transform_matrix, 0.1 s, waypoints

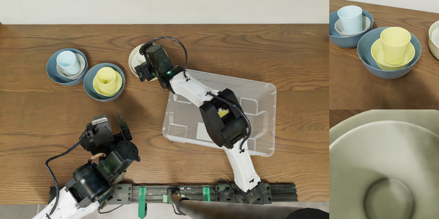R 515 103 67, 61 41 -68, 57 -82 0, 92. L 215 222 218, 89 28 -37, 30 -95 0, 93. Camera 25 40 904, 32 -1 -95, 0 -100 1
right matrix: 0.557 0.565 0.609 0.515 0.385 -0.825 0.414 0.103 0.736 0.004 -0.677 0.067; gripper: 0.092
left matrix: 0.350 0.300 0.887 0.215 0.114 -0.954 0.278 0.222 0.930 0.004 -0.368 0.218; gripper: 0.093

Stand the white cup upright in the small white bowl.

right matrix: 0.534 0.567 0.627 0.519 0.373 -0.824 0.427 0.106 0.759 0.006 -0.651 0.100; gripper: 0.093
left matrix: 0.351 0.298 0.888 0.215 0.109 -0.955 0.277 0.222 0.930 0.000 -0.368 0.218
